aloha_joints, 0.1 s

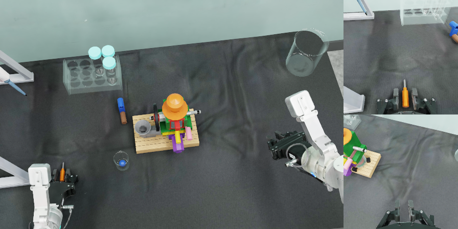R joints 40 74 -54 -125 94 37 -31, 444 -210 174, 66 26 -70, 37 -93 0, 16. L joints 13 53 24 -103 -57 7 21, 462 318 16, 86 -6 -50, -7 -100 0, 25. Camera 86 69 1083, 44 -5 -90, -11 -99 0
[0.223, 0.933, 0.422, -1.791, -0.992, 0.118, 0.359, 0.36, 0.691, 1.298, -0.948, -2.185, 1.636, 0.645, -0.538, 0.22]

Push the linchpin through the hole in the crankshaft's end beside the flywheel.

[0.223, 0.933, 0.422, -1.791, -0.992, 0.118, 0.359, 0.30, 0.691, 1.298, -0.948, -2.185, 1.636, 0.645, -0.538, 0.22]
